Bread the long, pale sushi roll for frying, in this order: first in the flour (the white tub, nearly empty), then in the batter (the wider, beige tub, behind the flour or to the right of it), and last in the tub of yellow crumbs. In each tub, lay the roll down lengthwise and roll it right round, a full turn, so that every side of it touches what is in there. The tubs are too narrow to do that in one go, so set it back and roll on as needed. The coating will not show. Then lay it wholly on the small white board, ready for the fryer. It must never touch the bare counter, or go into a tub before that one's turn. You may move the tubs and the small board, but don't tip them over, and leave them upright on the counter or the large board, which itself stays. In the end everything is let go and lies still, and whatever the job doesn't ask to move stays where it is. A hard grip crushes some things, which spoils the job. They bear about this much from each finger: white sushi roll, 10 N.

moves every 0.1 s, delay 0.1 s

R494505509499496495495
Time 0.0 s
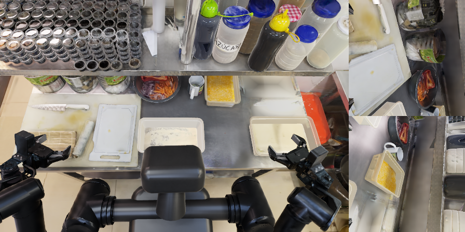C566 R603710319461529587591499541107e577729215 L391711317532558575592500461107e397718216

R488509518498493491495
R479515530497488486488
R475519537496484482491e545483509
R471521539495482481486e552479517
R472523539494483480490
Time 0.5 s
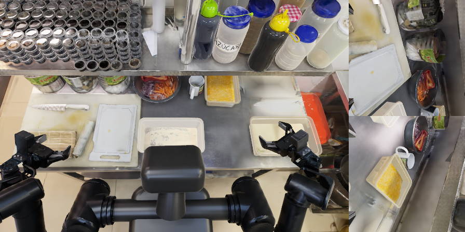C566 R596717333455542579580481556094e589724219 L391711317532558575592500461107e397718216

R471521540495483480485
R471519540496482480490
R472519540496483480486
R473519540496483480490
R473518540496483479486
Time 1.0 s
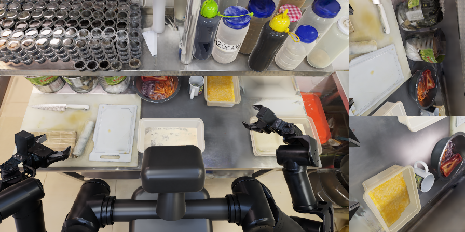C566 R582728353454565560550463578074e613711238 L391711317532558575592500461107e397718216

R475517542496483479490
R477514540497484480486
R489505527499491487490
R486503530500490487494
R485507529499490487494
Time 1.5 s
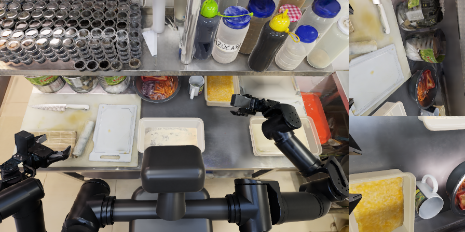C566 R572737370465583544516459590055e622696266 L391711317532558575592500461107e397718216

R481503526499491491495
R491497516501496496500
R495497507
hold
hold
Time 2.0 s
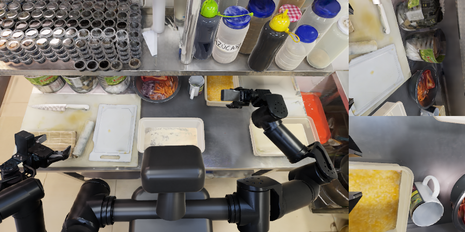C566 R568739378470587540503459591050e617699278 L391711317532558575592500461107e397718216

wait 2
R497512498500501500500
R494523495500503500500
R491527495498502500492
R491523500498500500492
R493521506499500500488
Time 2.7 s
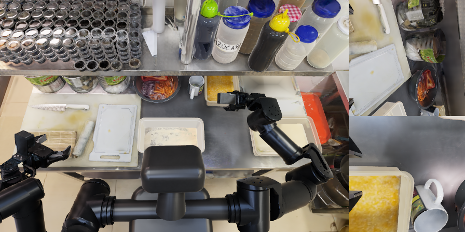C566 R566747378472587541506459591046e616702278 L391711317532558575592500461107e397718216

R493519508500500500492
R495511504500500500484
R498503501500500500484
R500499500500500500484
R500499500500500500484
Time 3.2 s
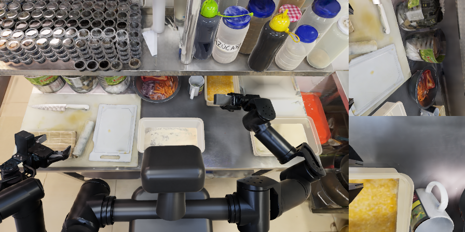C566 R564753380472587540506459591024e613706280 L391711317532558575592500461107e397718216

R500499500500500500486
R499500500500500500491
hold
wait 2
R500501499500499500505
hold
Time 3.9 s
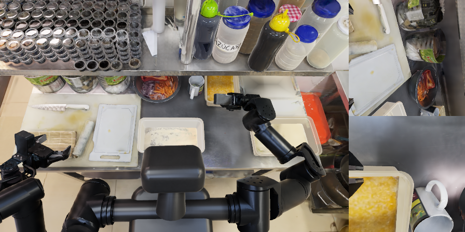C566 R564752380472587541506459591012e613706280 L391711317532558575592500461107e397718216

hold
hold
hold
R501501488 L500505503495499502500
R501500477 L499511506490498503500
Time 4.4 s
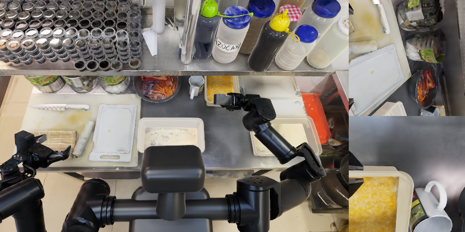C566 R564752379472587541505459591012e614705278 L391711317532559574592500461107e396717217

R501501462 L500517511485499505490
R502501453 L500521514481498506490
R503501448 L501521516480498507486
R503501447499498500500 L495524514476496509491e444416531
R503501447 L496527514473495510488e448413548
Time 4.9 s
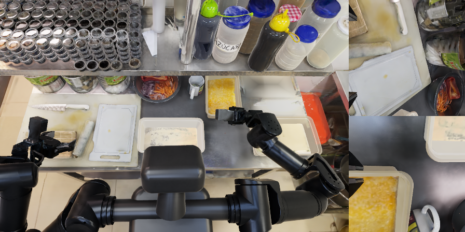C566 R563752359470586541506459591012e622698264 L391720323524577559594498465094e380702226

R504502447 L497529515470495510492e455412563
R503502447 L498530517468495510488e465416576
R502504444499498498500 L498532517467495510492e478426586
R502504440e490514431 L497533517468495510488e492443588
R502505437 L497532514473496508492e505465578
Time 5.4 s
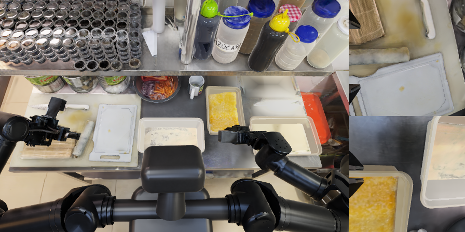C566 R564751335471586541502457590012e627686246 L390731330508597524596498472078e366672251

R502504454498501501500 L498524509482497505492
R502503468 L497515506488498504495
R501502483 L498507503494499502500
R501502492 L499504500
R501502497 L500502498
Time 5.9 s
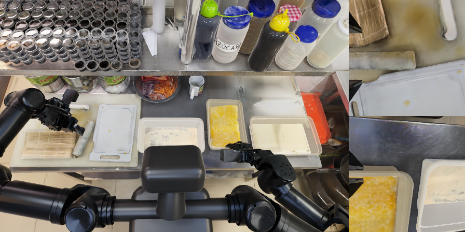C566 R564752319470586541503458591012e621687224 L389739334501600500597499476069e369662274

R501502498
R501502498
R501502498
R501502498
R501502498
R501501498499500500514 L501508500
R501501498 L502516500
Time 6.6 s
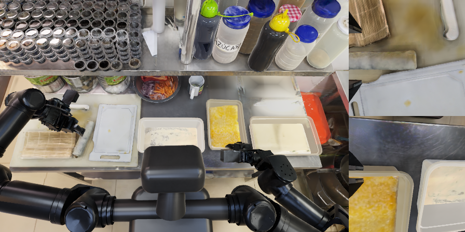C566 R564752318470586540502459591013e621687223 L389740334500600500597500477068e369663274

R501501500500500500516 L505526499
R500499502500500500509 L506532499
R503491498500500500514 L505533498499500500495
R505483495501500500510 L503531498499500500495
R509472491500500499506 L501527497499500500494
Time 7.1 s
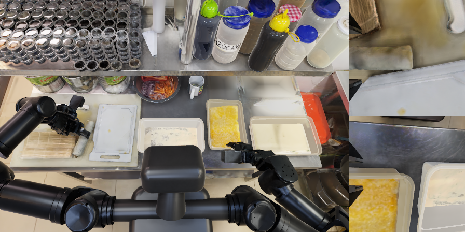C566 R565750317470587539502460592036e621687223 L391753335501600501597500477066e369665275

R513464489497500498500 L501524497499500501494
R514466502492501496512 L500516498499500501494
R513471515487501493512e524498555 L500510499499501500494
R510472528484498490520 L500504501500500500494
R510473534481498489514 L500501500500500500494
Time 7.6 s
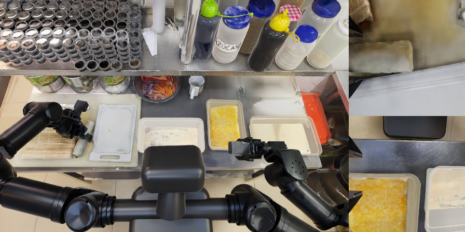C566 R571737315476595520502480598051e623685229 L392762334500600500597500477057e370667277

R509477531486498491514 L500500500500500500494
R507482525492498493508 L500500500500500500494
R504491512496499496505 L500500500500500500494
R502496506 L500500500500500500494
L500500500500500500494
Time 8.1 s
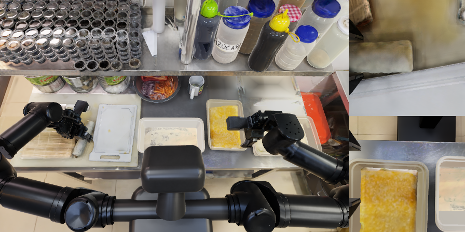C566 R575730324486599500499500600067e630670258 L392762334500600500597500477048e370667277

L500500500500500500494
L500500500500500500494
hold
hold
hold
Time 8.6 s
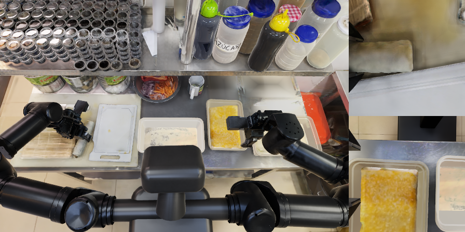C566 R575730325486599500499500600067e630670259 L392762334500600500597500477041e370667277

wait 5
L500491500500500500495
L500482500500500500495
L500466503501500500495
L500455505502500500507
L501452507
L501452507
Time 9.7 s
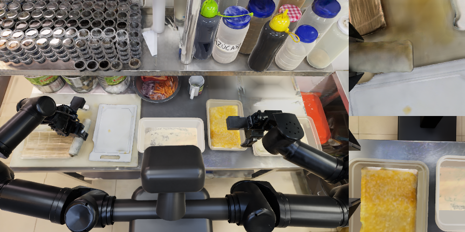C566 R575730325486599500499500600067e630670259 L392749333500600498597500477039e369664276

L514462507502506499500
L527472508502511500500
L548484507501517500500e510479522
L559494506501521500500e515477530
L562496505501524501500
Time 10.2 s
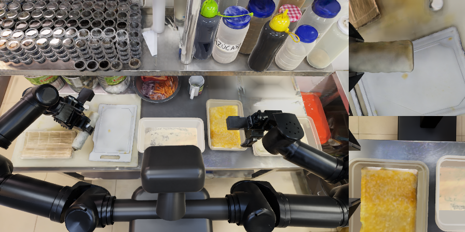C566 R575730325486599500499500600067e630670259 L406736335501600500592499460039e373658281

L563498505500524500500
L565499505500523500500
L565499505500523500500e537479541
L565499505500524500500e542478541
L562498506501524501500
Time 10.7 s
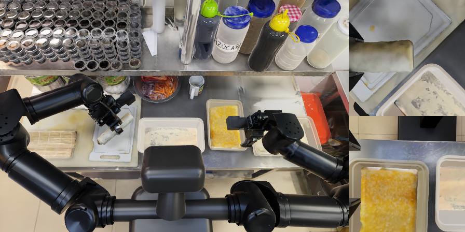C566 R575730325486599500499500600067e630670259 L439735337501600499568499426039e388649301

L564498505501523500500
L566499505500523500500
L566499505500523500500e558488528
L567499504500523499500e560487522
L564497506502523500500
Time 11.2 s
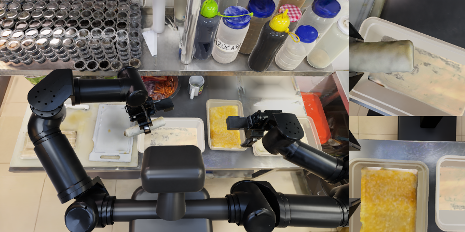C566 R575730325486599500499500600067e630670259 L472736338500600499531499405039e414644317

L565497506501523500500
L552498502500517500500
L538499500500512499500e533495502
L518499502500506499500e517493499
L504498503
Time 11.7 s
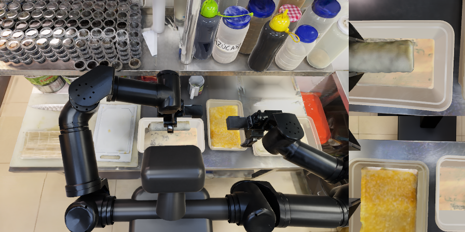C566 R575730325486599500499500600067e630670259 L497735340501600499501499400039e436643322

L499498503
L500498501
L501498501
L501498501
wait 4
L501509501
L502518503
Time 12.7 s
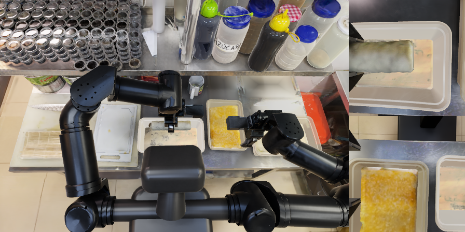C566 R575730325486599500499500600067e630670259 L498735340501600500500500400039e438642322

L501531502500501501500
L501538502
L500540500
L499539499
L499536498e500533506
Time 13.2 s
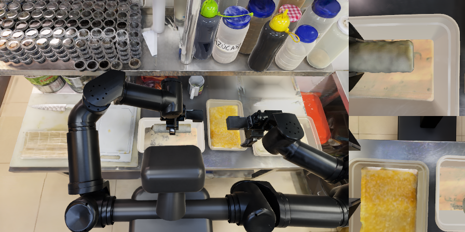C566 R575730325486599500499500600067e630670259 L499751342500600501499501400039e441651325

L499533497e499533505
L501527496
L500523498
L499516498
L499512498
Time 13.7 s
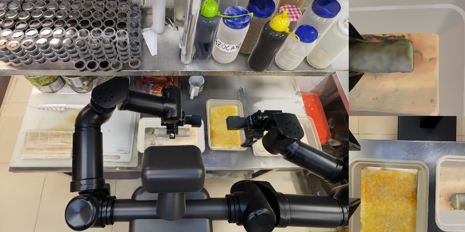C566 R575730325486599500499500600067e630670259 L499764342500600500499500400039e441663326

L500506499500501500515e497512500
L499503499499501500515e496510500
L500502497498500500511
L500501498
L500501498
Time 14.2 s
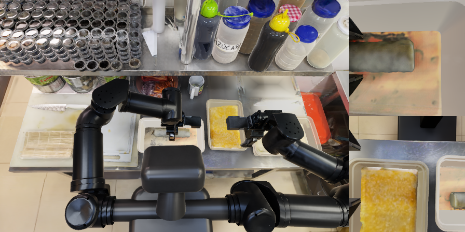C566 R575730325486599500499500600067e630670259 L499766342500600500499500400053e441666327

L500502498
L499501499
L499501499
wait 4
R499500500 L500500500
L500499500
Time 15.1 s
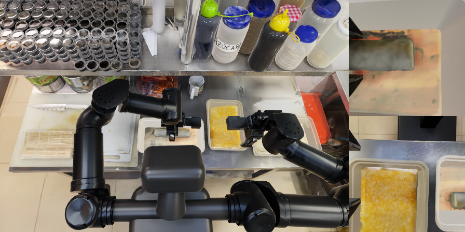C566 R575730325486599500499500600067e630670259 L499766342500600499499499400054e441666327

R498500500 L500491501
R497500500 L500483500
R497500500 L501466501
R496500500 L502454502
R496500500 L502445504
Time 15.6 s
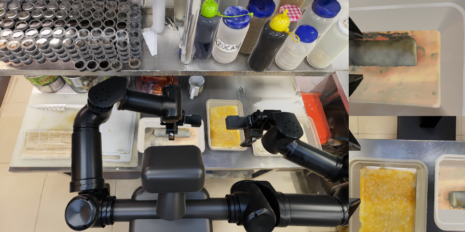C566 R574730325486599500499500600068e629669260 L498757341499600499499499400054e439661326

R497500500 L502442503
R497500500 L491451502502506499500
R497500500 L481462500502512499500
R477502504500500499500 L465478496501519500500
R458505508500500498500 L454489495501524500500
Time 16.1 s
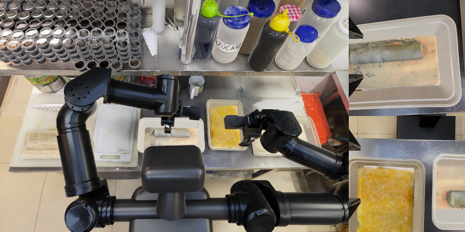C566 R571730326485599500500500600068e628666265 L493735341500600500486500401054e430645322

R451503512501498494500 L447495492500525501505
R447505512500498495500 L446495492500525501505
R443507511499498496500 L446496492500525501506
R442508511499498496500 L445496492500524501500
R442508511499498496500 L446496492499524501500
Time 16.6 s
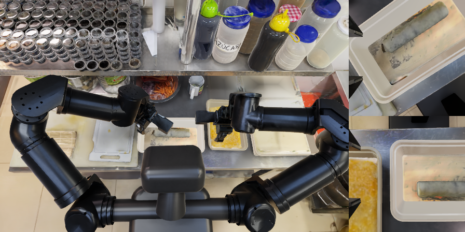C566 R545732332491600501502499600068e610648298 L469732338501600501440501420059e403635308

R442508510499499497500 L447495493499524501500
R441509510499499497500 L448495494500524501505
R441509509499499497500e433491531 L448495495500524500505e459520458
R441508509499499497500e431488523 L448495495500523500505e464525461
R445506514501500496500 L449496496500523499500
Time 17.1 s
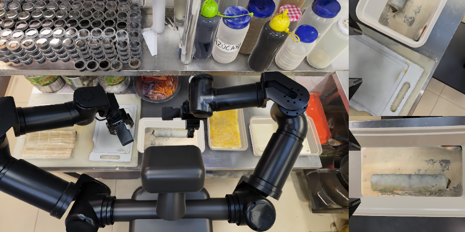C566 R515736338496600499501501600068e580647320 L442730334499600500409499459064e381639288

R456505510 L461496498500518499500
R468505504500500498500 L472497500501511500500
R485503501e479496501 L486497501501505500500
R494502499e492495499 L496498501
hold
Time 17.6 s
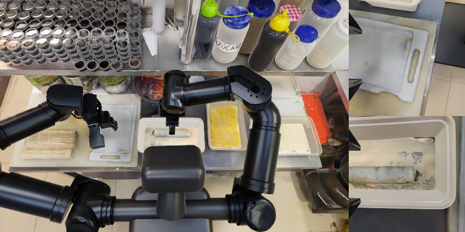C566 R499738341500600500501500600068e560645324 L428729333500600500402500482066e374646279

hold
hold
R500510500
R500520500
R502534498
R502542497499499500500
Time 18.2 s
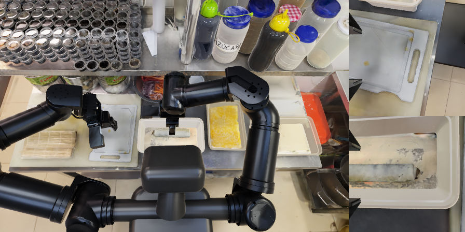C566 R499743342500600501502499600068e559648325 L428729333500600500402500482066e374646278

R502543496498499500495
R501540496498500500495
R501535497499500499494
R501532496499500499494
R500522497499500500494e502525502
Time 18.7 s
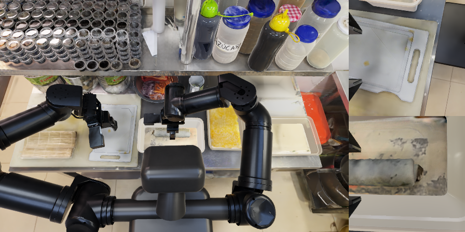C566 R499761342500600501501499600062e557659327 L428729333500600500402500482066e374646278

R501514497499500500494e504521501
R499507495499501501495
R500503498
R501501499
R501501499
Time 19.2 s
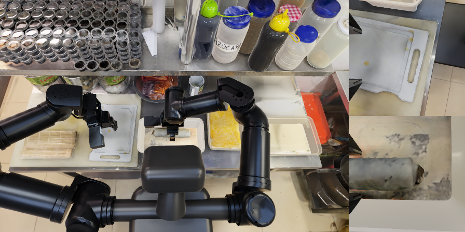C566 R499766342500600501501499600055e558665328 L428729333500600500402500482066e374646278

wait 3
R500502499
R500503499
R500503500
R500504500
R500504500
R500504500
R499504501e501509500
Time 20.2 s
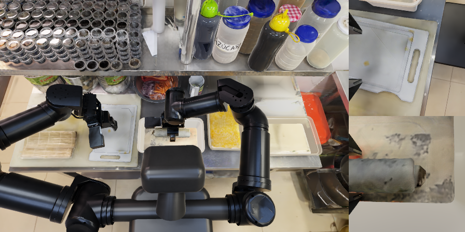C566 R500768341500600500501500600055e558667327 L428729333500600500402500482066e374646278

R499504500e501510500
R499504498
R500503500
R500500500
hold
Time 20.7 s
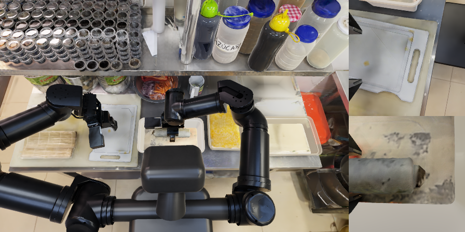C566 R499769341500600500501500600055e558669327 L428729333500600500402500482066e374646278

hold
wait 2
R500499495
R500498490
R500495488
R500492487
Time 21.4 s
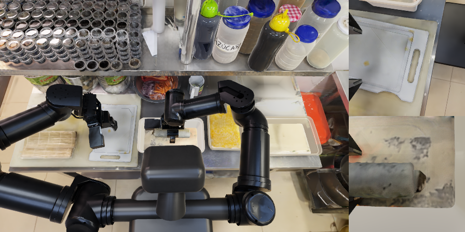C566 R499768339500600501501499600055e559669327 L428729333500600500402500482066e374646278

R499490488
R499489488
R499489489
R499489489
R500491490e499488500
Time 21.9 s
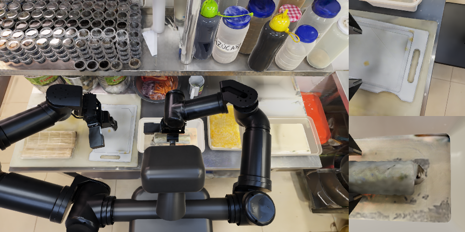C566 R499764332500600500501500600055e560668327 L428729333500600500402500482066e374646278

R500492491e498487500
R501494494
R499496493
R499505500
R498513508
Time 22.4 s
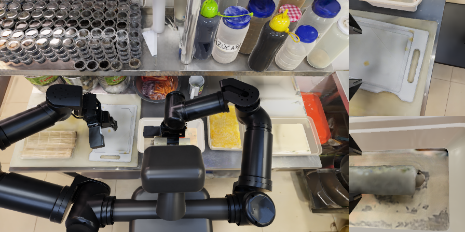C566 R500761328500600501501499600055e560665327 L428729333500600500402500482066e374646278

R499517507499500500495
R499515503499500500495
R500510500500500499494
R499505500500500500494
R499501500500500500494
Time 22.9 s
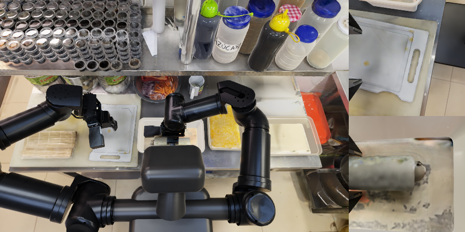C566 R499767331500600500501500600049e559668327 L428729333500600500402500482066e374646278

R500499500500500500494
R500492503500500500494
R500485506500500500494
R499486520500500500495
R498491531
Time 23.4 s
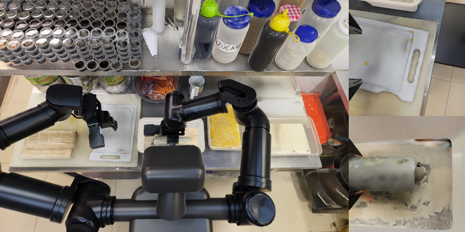C566 R500764332500600499501501600041e559667327 L428729333500600500402500482066e374646278

R499502527
R499510515502500500507
R499512505501500500514
R499511500500500500514
R499507495500500500510
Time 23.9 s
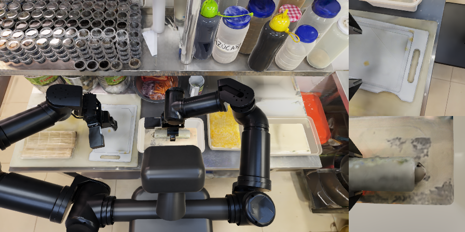C566 R500767340500600500501500600048e558666327 L428729333500600500402500482066e374646278

R499504490
R499498487
R499493487
R499490488
R499488488
